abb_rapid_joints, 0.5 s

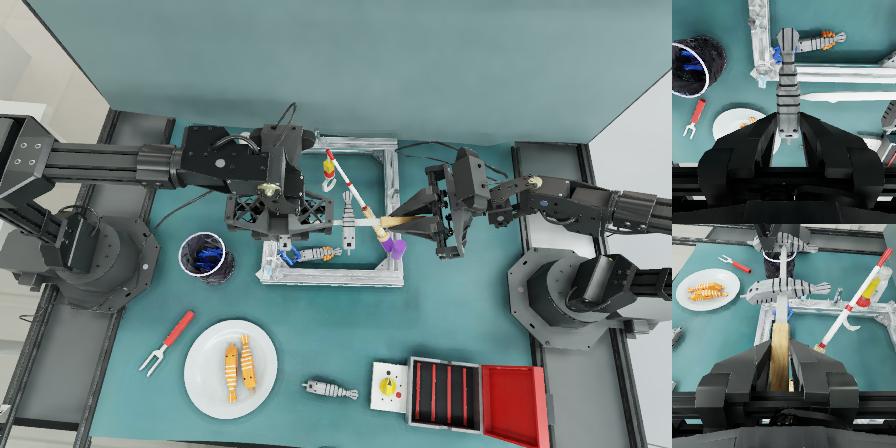R joints -28 -23 55 -81 -34 63, 66 -106 212, -12 91 -40, 99 13 1, 15. L joints 4 8 -6 1 90 -90, 25 75 226, 0 5 -100, 6 -100 -5, 20. Camera -175 -21 802, 36 2 -93, 7 -100 1
T_ROB_R: MoveAbsJ [-28.4,-23.0,55.0,-81.5,-34.0,63.2], vmax, fine, tool0;
T_ROB_R: g_MoveTo 15.0;
T_ROB_L: MoveAbsJ [4.3,8.0,-5.9,1.3,89.7,-89.9], vmax, fine, tool0;
T_ROB_L: g_MoveTo 19.5;

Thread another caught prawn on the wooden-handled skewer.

T_ROB_R: g_MoveTo 0.0;
T_ROB_L: MoveAbsJ [4.4,8.1,-6.1,1.2,87.2,-89.8], vmax, fine, tool0;
T_ROB_L: g_MoveTo 4.7;
